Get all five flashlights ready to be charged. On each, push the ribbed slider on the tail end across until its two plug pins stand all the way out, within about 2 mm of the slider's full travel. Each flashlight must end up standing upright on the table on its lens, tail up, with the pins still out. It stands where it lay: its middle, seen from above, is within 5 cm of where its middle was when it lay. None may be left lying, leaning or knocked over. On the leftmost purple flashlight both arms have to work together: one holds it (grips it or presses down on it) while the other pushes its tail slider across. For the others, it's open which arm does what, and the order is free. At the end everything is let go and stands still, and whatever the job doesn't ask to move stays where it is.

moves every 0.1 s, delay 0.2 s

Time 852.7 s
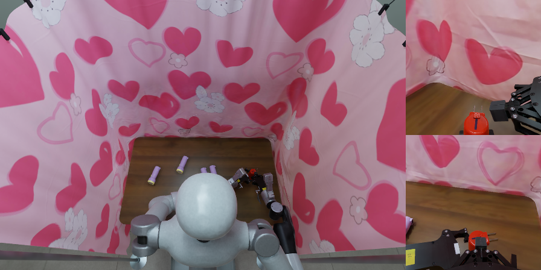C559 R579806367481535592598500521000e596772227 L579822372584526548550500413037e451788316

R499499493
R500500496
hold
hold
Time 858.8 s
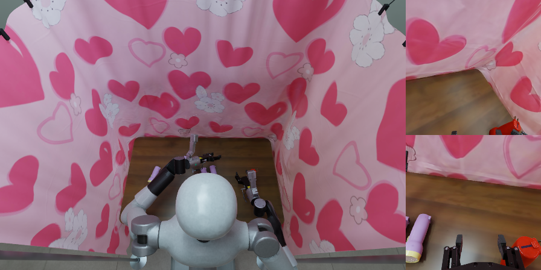C559 R555815368481544588598500521055e596780236 L521795390577545545564441450061e415785309

R448519474495497500500e492508504
R451514474496496499500e492507503
R457509477497497499500e493507503
R467503482498498500500e494506503
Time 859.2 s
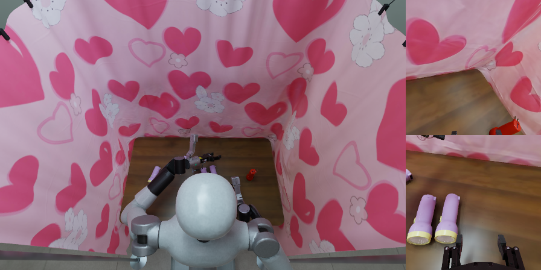C559 R535825358480551583597499524055e593783237 L521795390577545545564441450061e415785310

R479501489e496503501
R491499496e498501500
R498499499
hold
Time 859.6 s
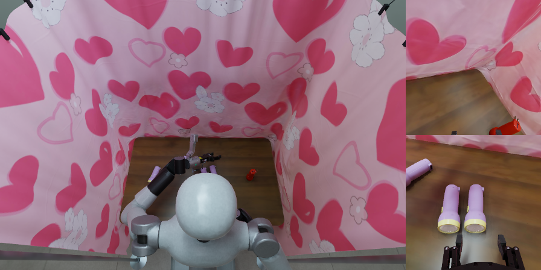C559 R526825354478553582597500526055e591784238 L521795390577545545564441450061e415785310

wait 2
R498504504498499500500
R497509509496499499500
R495517518496499499500
R493523524497499499500
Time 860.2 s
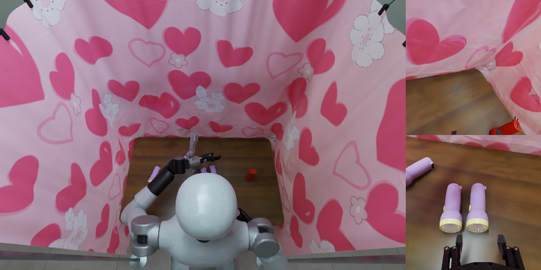C559 R525827355478556580596500527055e590786240 L521795390577545545564441450061e415785310

R493520525
R493515523
R494509516
R496505511
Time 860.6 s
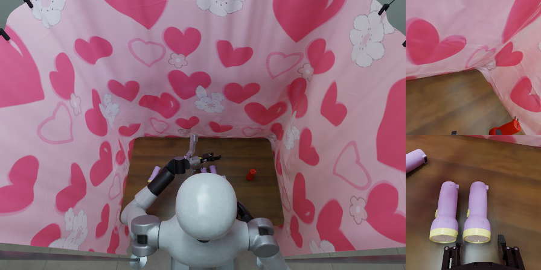C559 R523835364478558578596499528055e586792247 L521795390577545545564441450061e415785310

R497502505500500501493
R498501502500500500493
R499501500500500500486
R499501500499500500486
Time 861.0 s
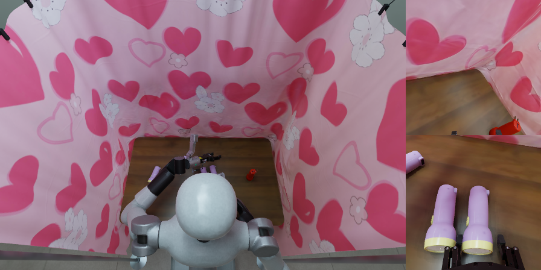C559 R522836366478558579596500528052e584794250 L521795390577545545564441450061e415785310

R500501500499500500486
R500501500500500500486
R500501500500500500493
R500501500500500500493
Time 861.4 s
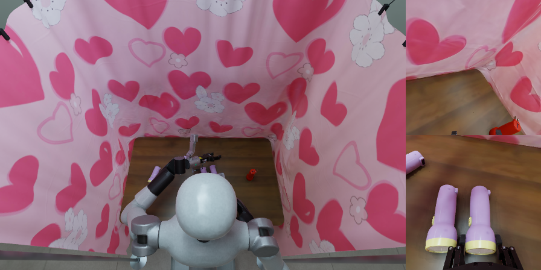C559 R522836366478558578596500528045e584794250 L521794390577545545564441450061e415785310

R500495500502500501493 L498500499
R500488501504500502490 L496500498499500499500
R499477503508499503490 L492501497
R498469505511498504490 L489502496498500499500
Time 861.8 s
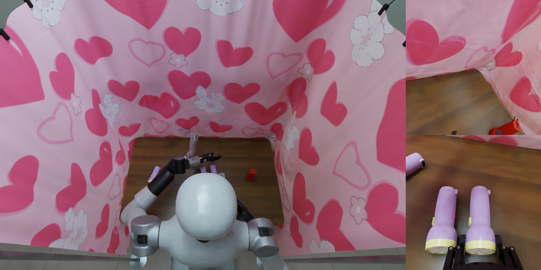C559 R522834366477555580596500527045e585793250 L521794390577544545563441450061e414785309

R498473507514498505490 L488502495498501498500
R498479509516498505490 L488502494498501498500
R498487508515497505490 L487503494497501499500
R497489508515497505490 L487502494
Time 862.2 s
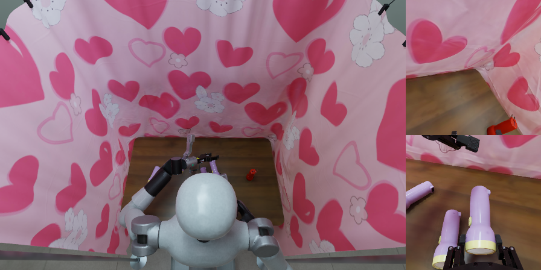C559 R521822370472536589596500530045e588792248 L517793389579543544561438450061e411784307

R498490510516497505490 L487502495498500499500
R497489510516497505490 L488502494498501498500
R498489511516498505490 L488503494498501498500
R498490510514498504490 L488503495
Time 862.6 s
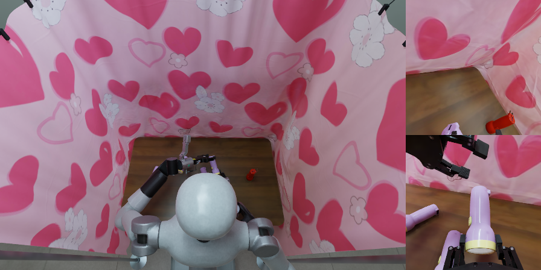C559 R520817373467515593594500533045e590791249 L513793387580542542559436451061e408783305

R498494507510499503490 L491503495498500500500
R498494506508499503490 L493502496
R498494505508499503490 L494502497498501500500
R499494506508499502490 L494502497
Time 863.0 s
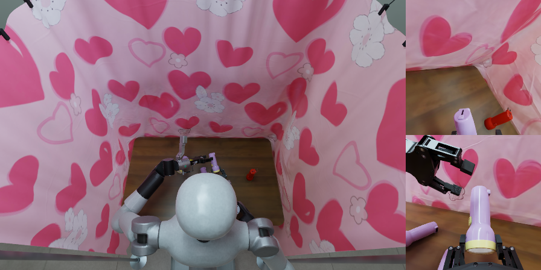C559 R520813376465495593594499535045e588793253 L509793385581542541558434452061e404782302

R498495505507499502490 L494502498
R498496504505499502490 L495503498499500499500
R498496504504499502490 L496502497
R498494505506499502490 L494503497
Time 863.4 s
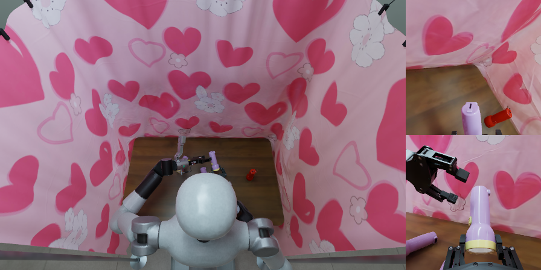C559 R520811378464484592593498536045e586795256 L508793384582541540557433452061e403782301

R499496503504499501490 L496502498
R499499502 L498502499
hold
hold
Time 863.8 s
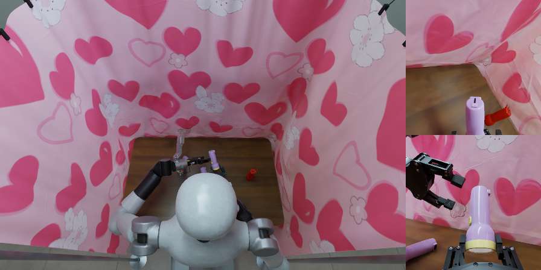C559 R519809379463480591593498537045e585796257 L506793384582541540557433453061e402782301

hold
L505504502
L510506505
L520510510498501500500
L526512514
L524510512
